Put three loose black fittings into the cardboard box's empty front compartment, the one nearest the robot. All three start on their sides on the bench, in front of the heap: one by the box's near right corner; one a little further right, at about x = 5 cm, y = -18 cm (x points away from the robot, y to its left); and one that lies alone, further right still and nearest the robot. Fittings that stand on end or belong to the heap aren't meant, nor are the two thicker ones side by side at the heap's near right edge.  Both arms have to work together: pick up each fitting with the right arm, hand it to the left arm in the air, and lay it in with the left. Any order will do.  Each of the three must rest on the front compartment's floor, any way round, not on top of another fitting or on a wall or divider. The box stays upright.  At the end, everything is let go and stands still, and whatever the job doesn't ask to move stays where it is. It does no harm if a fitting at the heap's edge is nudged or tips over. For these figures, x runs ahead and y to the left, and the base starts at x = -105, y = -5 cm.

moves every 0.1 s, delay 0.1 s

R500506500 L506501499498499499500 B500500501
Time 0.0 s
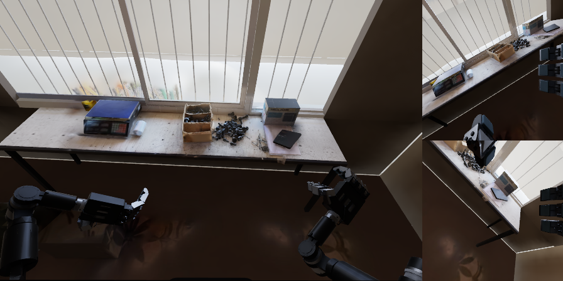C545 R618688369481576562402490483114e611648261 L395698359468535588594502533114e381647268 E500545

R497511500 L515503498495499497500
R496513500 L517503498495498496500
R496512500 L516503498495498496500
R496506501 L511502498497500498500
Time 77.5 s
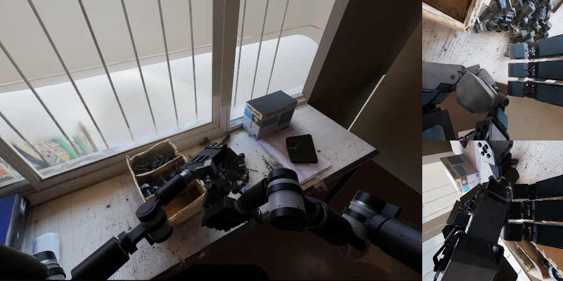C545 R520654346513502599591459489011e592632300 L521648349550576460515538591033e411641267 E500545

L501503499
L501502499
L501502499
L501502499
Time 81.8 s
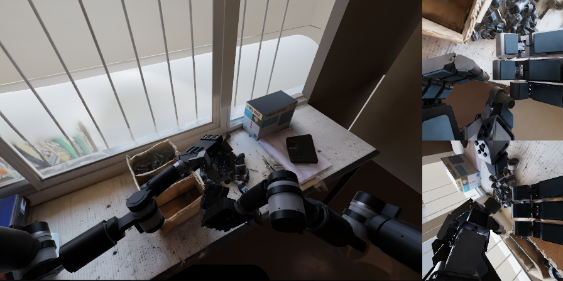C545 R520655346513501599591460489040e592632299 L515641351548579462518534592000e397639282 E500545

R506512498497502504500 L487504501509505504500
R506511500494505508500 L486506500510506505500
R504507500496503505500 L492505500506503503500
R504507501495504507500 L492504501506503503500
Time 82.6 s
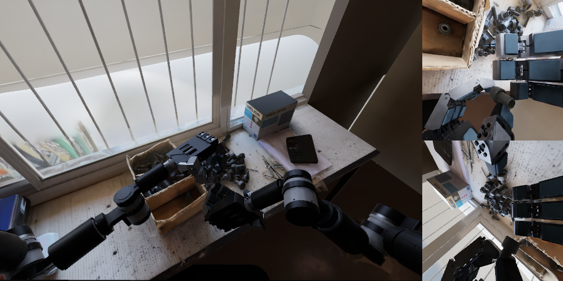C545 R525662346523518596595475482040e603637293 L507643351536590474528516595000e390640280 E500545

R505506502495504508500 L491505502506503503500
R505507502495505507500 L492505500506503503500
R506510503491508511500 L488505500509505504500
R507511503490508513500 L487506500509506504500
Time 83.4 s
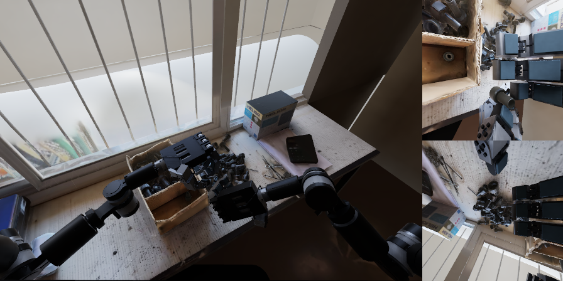C545 R529668349530546584594499466040e614640285 L499646351524597491541498591000e385640280 E500545

R499502503495504507500 L492504500505503503500e492498505
R500503503495504507500 L492504501506504503500
R501504505492508512500 L488505501509506504500
R501503503495505508500 L492504501505503502500
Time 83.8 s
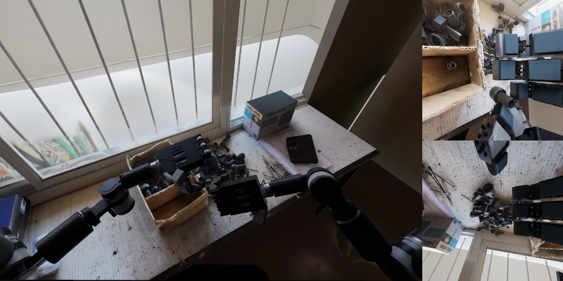C545 R528669350529557577591507460041e615640282 L495647350520598498547492588000e383639281 E500545

R498501503494504507500 L492504501506503502500
R495498507491507511500 L488505501509505504500
R497499505495505507500 L492504500505503503500
R495498504495505508500 L492504501506503503500
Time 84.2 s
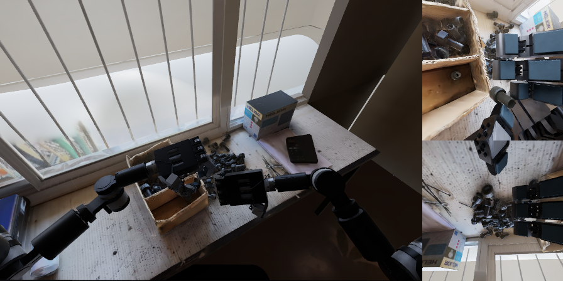C545 R529669353528568568585515450041e617641280 L491649350516598508553485583000e380638282 E500545

R493497506492507512500 L488505501509505504500
R496498504495504507500 L492503501506504502500
R495498504494505508540 L492504501506504502500
R492497507491508512540 L488505500509505504500
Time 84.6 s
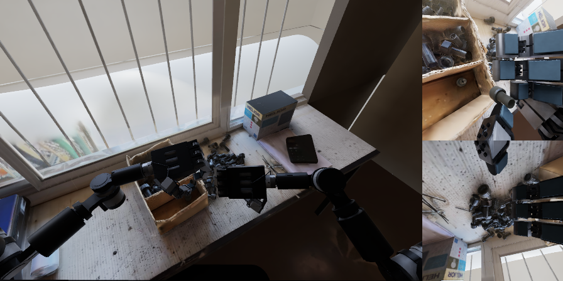C545 R527668355524576560579521443041e616641278 L487650350513598515559480579000e377637283 E500545

R491496508491508513540 L487505500510506504500
R492496508491508513533 L487506501510506504500
R495498504494505508512 L492504501506503503500
R495498505494505508500 L492503501506503503500
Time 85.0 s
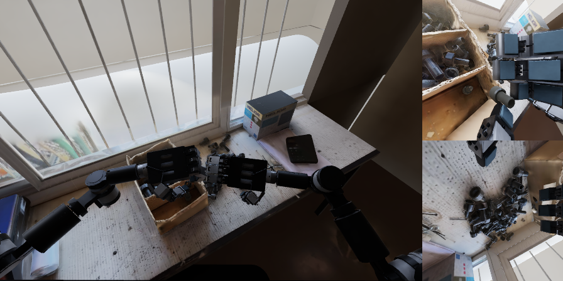C545 R523667359514588546567526430114e612642276 L482652349510595528567473569000e373636285 E500545

R493497507492507512500 L488504501509505504500
R495498505495504507500 L492503501506503502500
R495498504494504507500 L492504501506503502500
R493497507492507512500 L488505501509506504500
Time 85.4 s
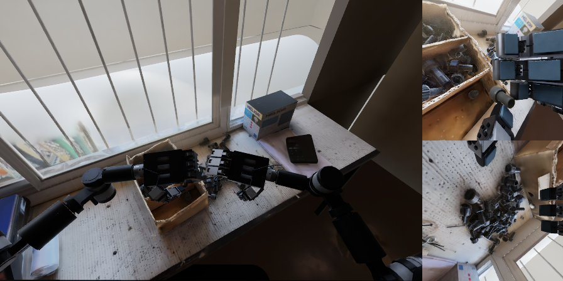C545 R521666360507592538559527424114e610642274 L479653349508593536571470564000e371635286 E500545

R495497504495505508500 L492504501505504503500
R495497504494505507500 L493503501505503502500
R493497507491507511500 L489504501508504503500
R492496508491508514500 L493503501505502502500
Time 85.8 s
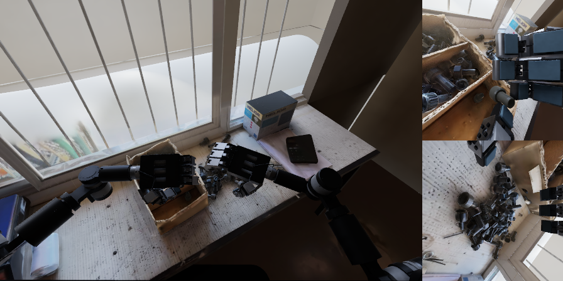C545 R519665363497596529549526417114e606643273 L476654349507590544576467556000e369633287 E500545

R491496508491508514500 L498501501
R491497508490508513500
R491497507491508512500
R490499506493507510500 L500501502
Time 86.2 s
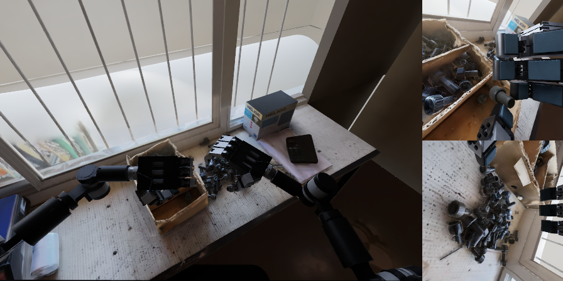C545 R515663367478596515531521407114e599642270 L474655349507588547578466553000e367633288 E500545

R488502506493505509500
R487503506494505509500
R492502504497503505500
R492503502
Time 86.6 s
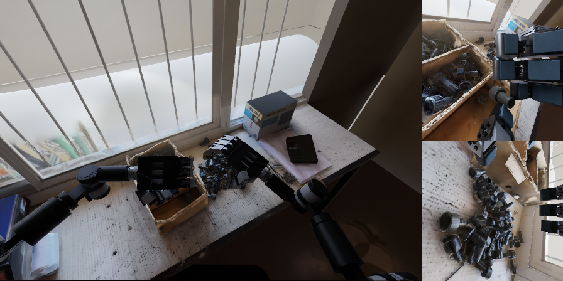C545 R511665369468594508521516403114e593642269 L474655349506588547578466553000e367633288 E500545

R491507502
R491507502
R491506501
R492505501
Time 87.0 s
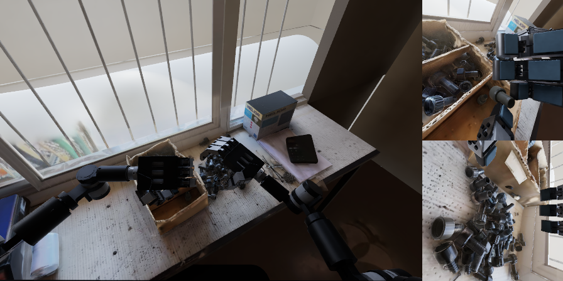C545 R508667370467594508520515403114e590641270 L474655349506588548578466553000e367633288 E500545

R493505501
R494504502
R495504501
R495503501
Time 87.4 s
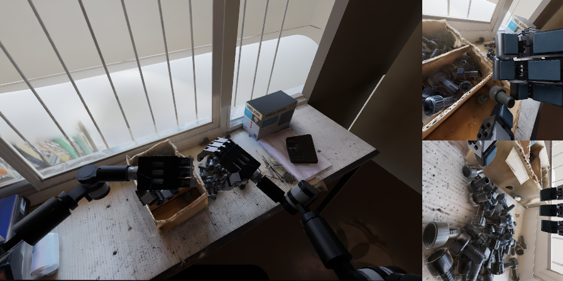C545 R505670370467594508520515403114e588640272 L474655349506588548578466553000e367633288 E500545

R495503501
R496503501
R497503501
R497502501
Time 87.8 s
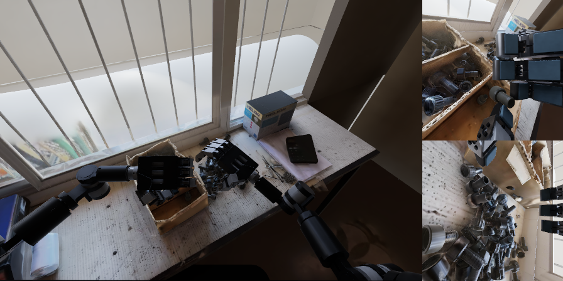C545 R503671371467594508520515403114e587639273 L474655349506588548578466553000e367633288 E500545

R497502501
R497503500
R497502500
R498501501
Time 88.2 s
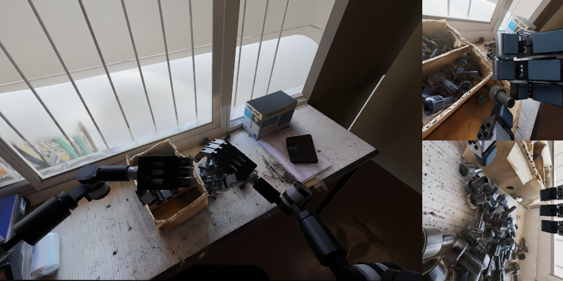C545 R502672371467594508520515403114e586639274 L474655349506588548578466553000e367633288 E500545

R499501501
R498501500
R498502500
R498502501
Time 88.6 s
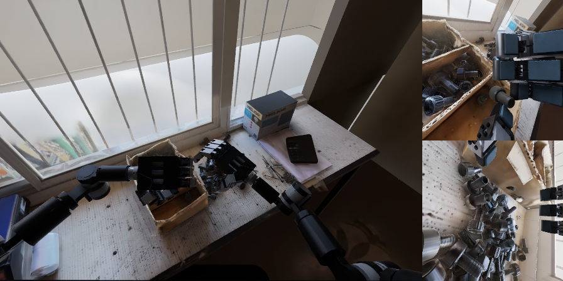C545 R501673371467594508520515403114e585639275 L474655349506588548578466553000e367633288 E500545

R498502501
R498501500
R498501500
R498501501
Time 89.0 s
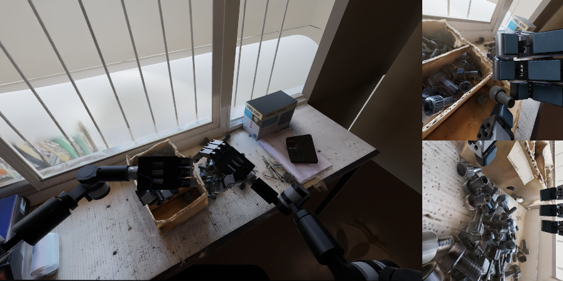C545 R500673371467594508520515403114e585638275 L474655349506588548578466553000e367633288 E500545

R499502501
R498502501
hold
hold
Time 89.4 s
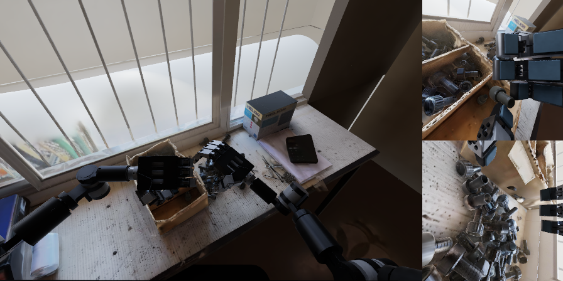C545 R500674371467594508520515403114e584638276 L474655349506588548578466553000e367633287 E500545

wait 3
R499506500499502501500 L499506499
R497511500499505501500 L498512499500501499500
R497507500499503500500 L499508499
R496506499 L500508499500500498500
